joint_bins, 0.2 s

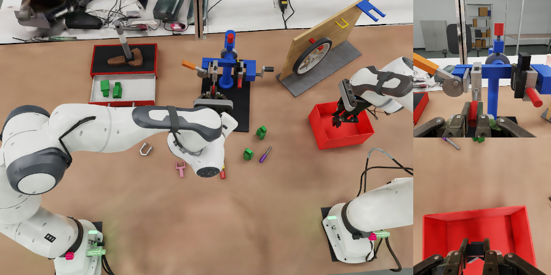R joints 16 -8 -27 -151 23 137 -119, 402 -535 133, -1 34 -94, 100 3 0, 25. L joints -31 20 -40 -117 106 113 -128, 447 -30 313, 96 -13 -26, -13 -99 0, 13. Camera -164 24 1267, 41 -2 -91, -6 -100 -1

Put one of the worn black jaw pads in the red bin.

130 135 128 128 136 133 121 0 128 128 128 128 128 128 128 1
